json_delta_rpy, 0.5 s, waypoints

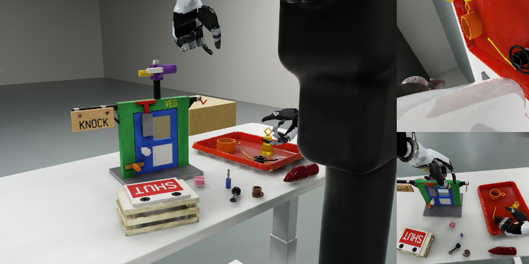R 375 -194 114, 92 30 -24, -32 28 -90, 53, tips -28 97 193, -35 176 214, -42 112 160, -63 117 152, -84 123 145. L 362 27 363, -43 -54 -72, 90 -23 -36, 36, tips 22 116 189, 23 188 198, 32 129 148, 54 134 141, 75 138 136. Camera -334 658 391, 74 -62 -25, -64 -77 0

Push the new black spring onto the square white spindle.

{"right": {"position": {"x": -6.1, "y": 4.6, "z": -22.2}, "rotation": {"roll": 20.1, "pitch": 24.5, "yaw": -17.0}, "grip": 0.68, "thumb": {"thumb_x": 0.1, "thumb_y": -1.1, "thumb_z": 0.0}, "index": {"index_x": 0.4, "index_y": 1.6, "index_z": -0.4}}, "left": {"position": {"x": 14.4, "y": 3.7, "z": 20.2}, "rotation": {"roll": 5.1, "pitch": -8.6, "yaw": -7.2}, "grip": 0.46, "thumb": {"thumb_x": 0.0, "thumb_y": 0.4, "thumb_z": 0.0}, "index": {"index_x": 0.0, "index_y": -0.1, "index_z": 0.0}}}
